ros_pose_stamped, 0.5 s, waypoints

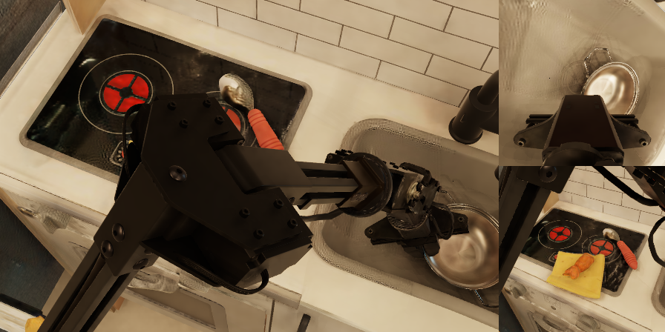R 308 -254 33, 15 -36 -92, 35 -85 39, 7. Camera 33 -168 666, 41 17 -90, 39 -92 0
pose: {position: {x: 0.3080, y: -0.2542, z: 0.0329}, orientation: {x: 0.960, y: 0.193, z: 0.039, w: 0.198}}
gripper: {position: 0.0070}

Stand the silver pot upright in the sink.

pose: {position: {x: 0.3083, y: -0.2545, z: 0.0328}, orientation: {x: 0.959, y: 0.195, z: 0.038, w: 0.203}}
gripper: {position: 0.0281}
